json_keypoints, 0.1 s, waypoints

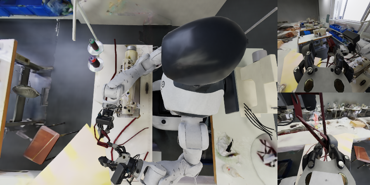R 437 272 466, 16 99 -1, 99 -16 0, 3. L 398 319 565, 90 -43 6, -43 -90 0, 59. Camera 250 168 1202, 0 -18 -98, -100 -2 0
{"right": {"points": [418.3, 153.8, 466.9, 425.8, 274.1, 466.1, 448.2, 270.6, 466.1]}, "left": {"points": [289.6, 370.6, 557.8, 380.5, 283.1, 565.4, 414.8, 354.8, 565.2]}}

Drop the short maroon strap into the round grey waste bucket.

{"right": {"points": [376.6, 53.7, 487.8, 383.7, 173.9, 487.7, 403.5, 171.1, 487.6]}, "left": {"points": [268.2, 443.7, 552.8, 357.9, 352.3, 554.1, 395.9, 433.6, 554.2]}}
